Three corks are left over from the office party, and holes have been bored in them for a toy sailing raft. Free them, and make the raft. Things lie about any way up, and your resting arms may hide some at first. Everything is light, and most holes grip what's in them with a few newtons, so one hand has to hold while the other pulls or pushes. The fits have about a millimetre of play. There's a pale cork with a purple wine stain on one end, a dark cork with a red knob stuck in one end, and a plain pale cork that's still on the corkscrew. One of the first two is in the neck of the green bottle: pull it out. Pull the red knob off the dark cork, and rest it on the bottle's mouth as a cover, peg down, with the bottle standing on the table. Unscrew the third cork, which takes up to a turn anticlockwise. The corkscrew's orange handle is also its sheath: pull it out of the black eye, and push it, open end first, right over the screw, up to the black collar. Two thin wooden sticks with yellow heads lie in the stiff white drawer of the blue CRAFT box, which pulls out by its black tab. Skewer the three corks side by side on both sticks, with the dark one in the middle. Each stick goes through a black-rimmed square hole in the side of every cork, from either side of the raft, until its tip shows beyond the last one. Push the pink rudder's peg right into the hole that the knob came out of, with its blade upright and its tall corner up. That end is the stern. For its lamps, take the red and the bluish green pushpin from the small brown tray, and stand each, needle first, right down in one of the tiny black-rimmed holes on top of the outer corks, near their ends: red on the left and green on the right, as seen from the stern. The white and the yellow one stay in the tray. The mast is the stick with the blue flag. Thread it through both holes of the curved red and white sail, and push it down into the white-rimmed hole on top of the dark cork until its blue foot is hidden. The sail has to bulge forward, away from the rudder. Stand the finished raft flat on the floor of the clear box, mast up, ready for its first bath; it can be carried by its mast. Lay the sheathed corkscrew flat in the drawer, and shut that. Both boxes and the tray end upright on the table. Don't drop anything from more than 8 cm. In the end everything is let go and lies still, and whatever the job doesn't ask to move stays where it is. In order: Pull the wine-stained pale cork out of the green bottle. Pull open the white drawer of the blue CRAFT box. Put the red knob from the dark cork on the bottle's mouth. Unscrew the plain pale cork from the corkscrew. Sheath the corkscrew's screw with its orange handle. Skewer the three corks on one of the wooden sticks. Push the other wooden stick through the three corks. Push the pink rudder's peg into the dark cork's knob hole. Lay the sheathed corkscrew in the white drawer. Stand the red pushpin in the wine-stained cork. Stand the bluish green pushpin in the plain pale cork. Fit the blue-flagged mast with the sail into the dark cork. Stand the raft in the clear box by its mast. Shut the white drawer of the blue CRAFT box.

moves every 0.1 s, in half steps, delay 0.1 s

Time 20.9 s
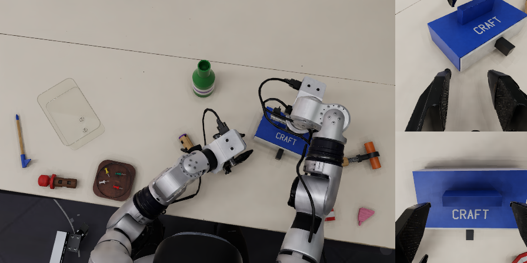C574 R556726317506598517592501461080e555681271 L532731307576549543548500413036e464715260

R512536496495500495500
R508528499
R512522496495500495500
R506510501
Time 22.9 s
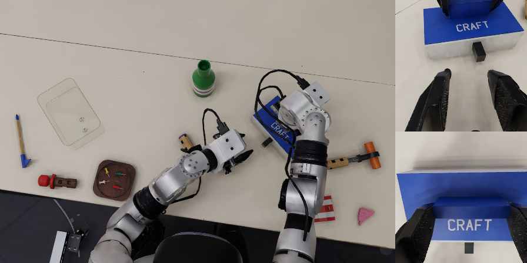C574 R556733319514598510561499421064e551687272 L532731307576549542548500413036e465715260

R503500506502530498490e481504505
R505500503502516498490
R508500501
R506500501
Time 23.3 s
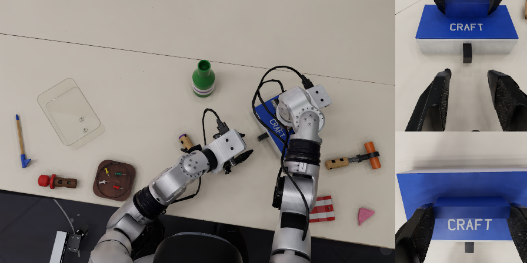C574 R556733320515599508548500412064e548688272 L532731307576549542548500413036e465715260

R504500501
hold
hold
L513510508497502505500
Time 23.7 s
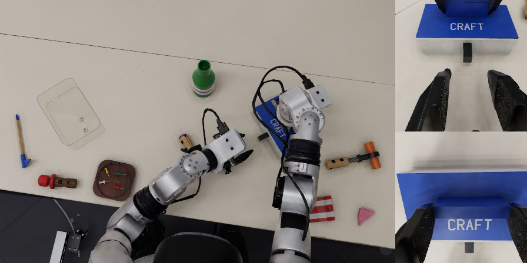C574 R556733320515599508548500412064e548688272 L532731307576549542548500413036e465715260

L528522514495502507500
L535530517493504509500
L528532514495502509500
L520526513497502509500
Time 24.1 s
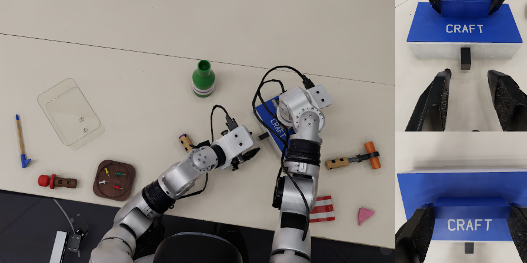C574 R556733320516598508548500412064e548688272 L536734309576552540547498412036e469714262

L516520512497502509500
L516514510499502506500
L513512508499502504500
L511512506499502504500
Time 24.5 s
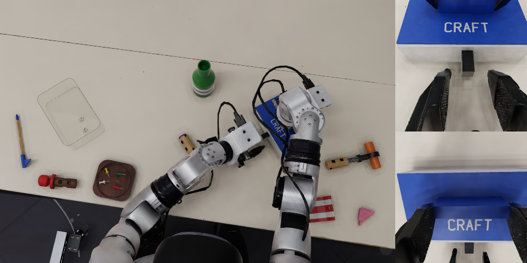C574 R556733320516598508548500412064e548688272 L540737311574555538546498411036e473712265

L511510508
L511508506501502504500
L509506505
L507504505
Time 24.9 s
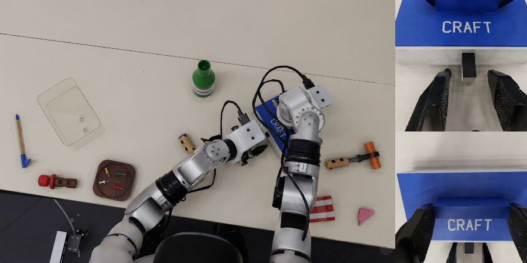C574 R556733320516598508548500412064e548688272 L541739312574557536546497411036e475710266

L505500503502502502464
L504498501502502502464
L502496502502502502478
L502498500502502500488
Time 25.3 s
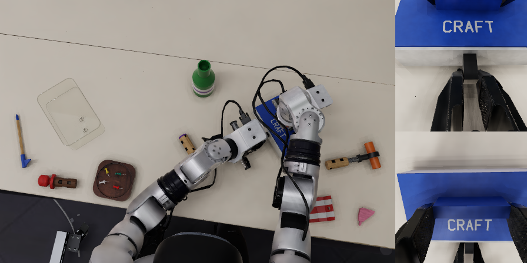C574 R556733320516598508547500412064e548688272 L542740312573558536546498411012e475710266

L502498500502502500488
L502496500502502500488
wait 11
R502500500 L487498492
R504500501 L471498482
L460498476
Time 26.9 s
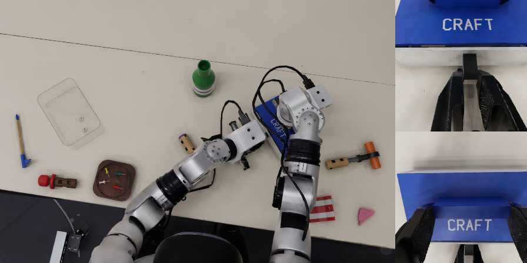C574 R556733320516598508547500412064e548688272 L540740312573558536545499411012e474711266

L456498474
L473498482
L475500483
L475500483
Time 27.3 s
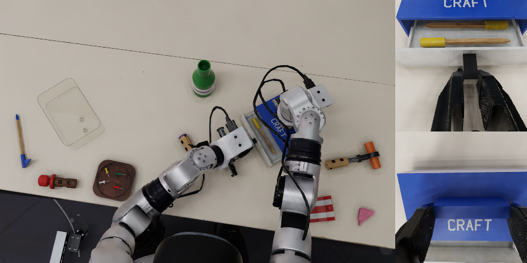C574 R557733320515599508547500412064e549687272 L534739308573558537545500411012e467714263

L473500482
L484500488
L486500490
L486502490
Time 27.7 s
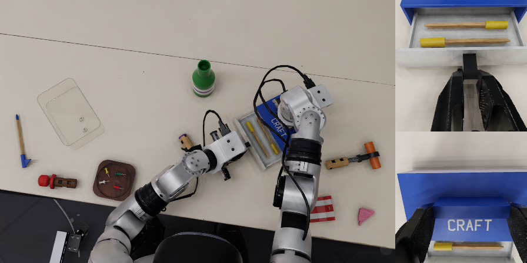C574 R557733320516598508547500412064e549687272 L530739306573558537545500411012e464715261

L484502488
L486502490
L486500490
L484502488
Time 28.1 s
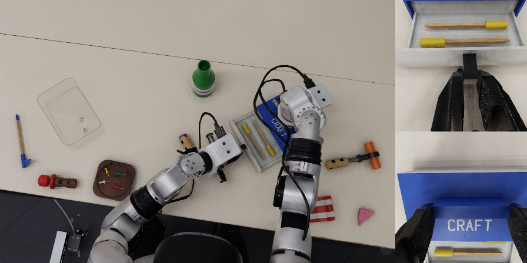C574 R557733320516598508547500412064e549687272 L527739305573558537545500411012e462715259

L489502492
L495502495
L495506497
L495506497
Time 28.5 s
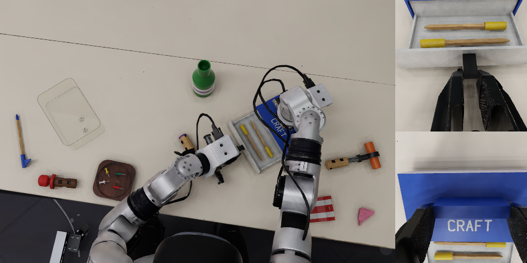C574 R557733320516598508548500412064e549687272 L526738304573557537545500411012e461716259

L495506497
L495506495
L495506497
L495506497
L495508497
L495508497
L497508496
L497508496
L497508496
R500502500500500500518 L497508496496498503522
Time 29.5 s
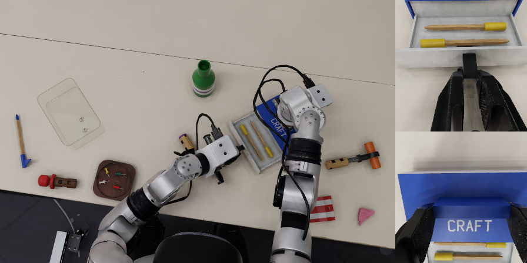C574 R557733320516598508548500412064e549687272 L526738304574556537545500411012e460716258

R500502500500500500518 L497506496496498503522
R500500498500500500516 L494508501499498504517
R494500501 L495504505
R494500501 L497502505
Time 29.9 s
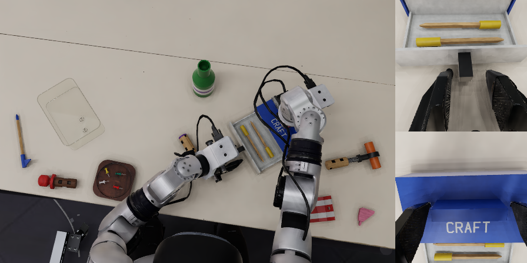C574 R558733320517598508548499412080e549687272 L527739303574557535544498410033e460716258

R494500501 L499502504
R494498503
R496498503
hold
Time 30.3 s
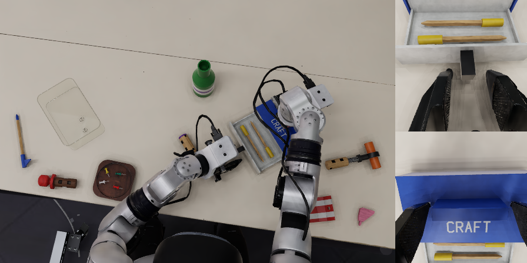C574 R557733320517598508548499412080e548687272 L526739303574558535545498410033e460716258

R496470499494502499500 L483478492
R491442497491504495500 L465460483
R508458511506504497500 L444452478501508506500
R529496520520504499500 L432462478500516514500
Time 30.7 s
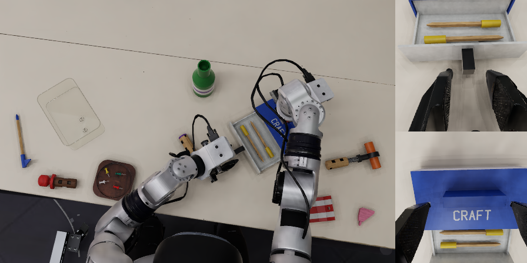C574 R556727321518598507548497412080e548683274 L522735302573558536544500410033e458715258

R532506524524502500500 L443476482498516514500
R526498528528500500495 L445478484498514510500
R528500526528500500495 L435482485498512510500
R533502530532498499500 L421482487500514514500
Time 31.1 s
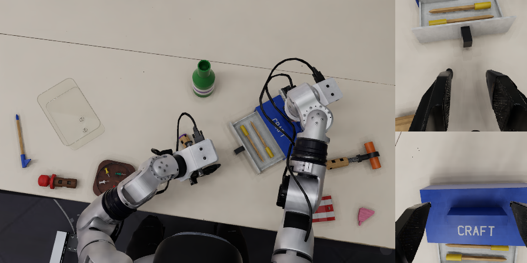C574 R561728324519596519546509412078e551686272 L511731299570565529536503407033e449711260

R533494530534496499495 L423484485498514512506
R532496528532496497500 L421486487498512512506
R532494526532496497500 L422484489499510510500
R532490524532494495500 L422484489499512510500
